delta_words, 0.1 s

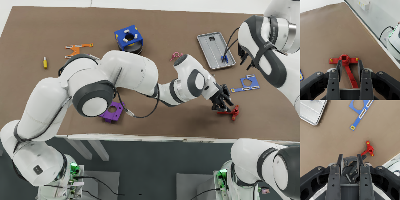R 409 785 554, 0 100 0, 69 0 -72, 30. L 381 960 442, 72 62 -30, -42 4 -91, 34. Camera 1031, 2 90 44, 100 -2 0

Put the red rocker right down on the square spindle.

R tipaway 0 open 1 L right 16 down 12 away 8 ccw 2 close 1
